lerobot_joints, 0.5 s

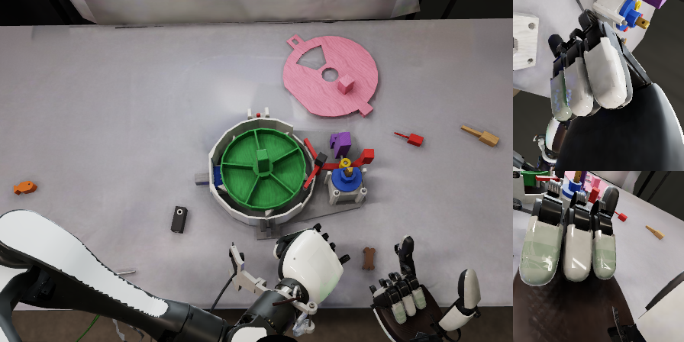R joints -98 -80 46 -162 -100 -80, 255 -239 157, 82 -31 48, -56 -64 53, 82, tips 29 125 74, 33 20 84, 25 72 2, 41 69 -11, 56 66 -23. L joints 40 -93 30 106 67 -12, 251 -37 48, -11 -11 -99, 70 -71 0, 84, tips 23 -129 76, 29 -22 86, 11 -76 7, 25 -76 -5, 41 -76 -18. Camera 149 -4 856, 33 4 -94, 1 -100 -3
{"right_j1.pos": -97.9, "right_j2.pos": -79.9, "right_j3.pos": 46.1, "right_j4.pos": -162.2, "right_j5.pos": -100.1, "right_j6.pos": -79.6, "right_grip.pos": 87, "right_thumb_x.pos": 29.5, "right_thumb_y.pos": 124.9, "right_thumb_z.pos": 74.1, "right_index_x.pos": 32.8, "right_index_y.pos": 19.6, "right_index_z.pos": 83.9, "right_middle_x.pos": 25.0, "right_middle_y.pos": 71.8, "right_middle_z.pos": 1.7, "right_ring_x.pos": 40.6, "right_ring_y.pos": 68.6, "right_ring_z.pos": -10.6, "right_little_x.pos": 56.1, "right_little_y.pos": 65.7, "right_little_z.pos": -22.8, "left_j1.pos": 40.4, "left_j2.pos": -93.1, "left_j3.pos": 30.5, "left_j4.pos": 106.0, "left_j5.pos": 66.7, "left_j6.pos": -11.6, "left_grip.pos": 88, "left_thumb_x.pos": 23.0, "left_thumb_y.pos": -129.1, "left_thumb_z.pos": 75.6, "left_index_x.pos": 28.7, "left_index_y.pos": -21.9, "left_index_z.pos": 86.2, "left_middle_x.pos": 10.8, "left_middle_y.pos": -76.4, "left_middle_z.pos": 7.1, "left_ring_x.pos": 25.3, "left_ring_y.pos": -76.4, "left_ring_z.pos": -5.0, "left_little_x.pos": 40.6, "left_little_y.pos": -76.1, "left_little_z.pos": -17.7}

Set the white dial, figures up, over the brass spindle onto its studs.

{"right_j1.pos": -98.0, "right_j2.pos": -79.8, "right_j3.pos": 46.1, "right_j4.pos": -162.2, "right_j5.pos": -100.2, "right_j6.pos": -79.7, "right_grip.pos": 94, "right_thumb_x.pos": 29.5, "right_thumb_y.pos": 124.6, "right_thumb_z.pos": 74.1, "right_index_x.pos": 32.8, "right_index_y.pos": 19.8, "right_index_z.pos": 83.9, "right_middle_x.pos": 25.0, "right_middle_y.pos": 71.8, "right_middle_z.pos": 1.7, "right_ring_x.pos": 40.6, "right_ring_y.pos": 68.6, "right_ring_z.pos": -10.6, "right_little_x.pos": 56.1, "right_little_y.pos": 65.7, "right_little_z.pos": -22.8, "left_j1.pos": 41.7, "left_j2.pos": -99.6, "left_j3.pos": 36.3, "left_j4.pos": 106.6, "left_j5.pos": 67.4, "left_j6.pos": -11.7, "left_grip.pos": 95, "left_thumb_x.pos": 23.3, "left_thumb_y.pos": -128.3, "left_thumb_z.pos": 75.7, "left_index_x.pos": 28.9, "left_index_y.pos": -22.8, "left_index_z.pos": 86.1, "left_middle_x.pos": 10.8, "left_middle_y.pos": -76.4, "left_middle_z.pos": 7.1, "left_ring_x.pos": 25.3, "left_ring_y.pos": -76.4, "left_ring_z.pos": -5.0, "left_little_x.pos": 40.6, "left_little_y.pos": -76.1, "left_little_z.pos": -17.7}
